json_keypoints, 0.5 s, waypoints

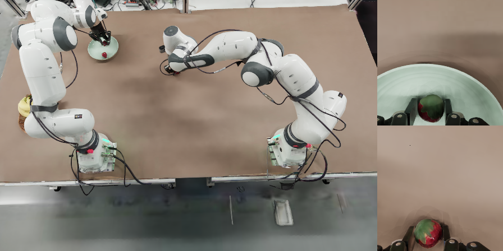R 464 79 14, 3 -2 -100, 38 -93 3, 34. L 700 551 22, 0 -1 -100, 1 -100 1, 35. Camera -312 24 1131, 35 -1 -94, -3 -100 0
{"right": {"points": [460.8, 81.5, 134.2, 453.6, 104.3, 13.5, 474.0, 54.1, 15.0]}, "left": {"points": [701.0, 551.7, 142.3, 700.6, 523.5, 22.5, 700.3, 578.1, 22.1]}}

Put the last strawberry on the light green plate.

{"right": {"points": [460.0, 82.3, 136.3, 446.6, 115.9, 16.4, 472.0, 48.9, 16.2]}, "left": {"points": [705.6, 551.1, 144.1, 705.3, 514.9, 24.2, 705.8, 587.1, 24.1]}}
